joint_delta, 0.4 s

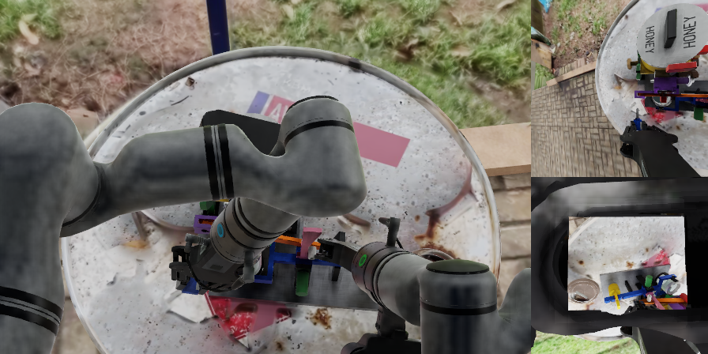R joints 63 89 -130 -125 -140 -95 102, 357 -49 94, 53 19 -82, 4 97 25, 9. L joints -96 -92 135 74 93 113 99, 294 128 118, 0 41 -91, -2 -91 -41, 20. Camera 12 29 846, 51 2 -86, 4 -100 0

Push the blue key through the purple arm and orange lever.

R500500500500500500500491 L430476548378491488573480
